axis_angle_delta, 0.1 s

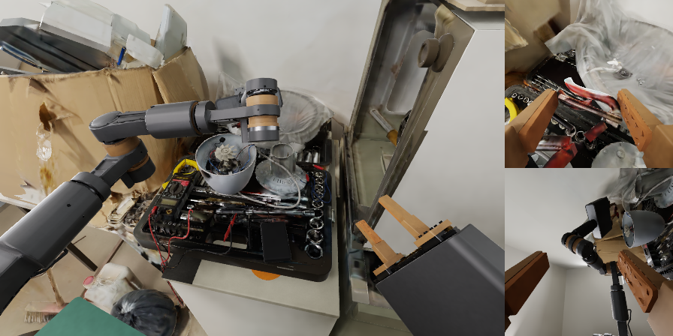R 374 -36 232, 61 77 18, -5 26 -96, 49. L 659 301 176, 63 49 -60, 63 -78 4, 44. Base. Head 24 44. Camera 140 23 506, 66 34 -67, 39 -92 -7

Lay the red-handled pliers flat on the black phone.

right position: 0.0 0.0 0.0; gripper: 5.0
left position: 2.9 6.8 -6.4; rotation: -0.22 0.79 0.57 8.4; gripper: 3.3
base: 0.0 0.0 0.0
head: -0.1 -0.1
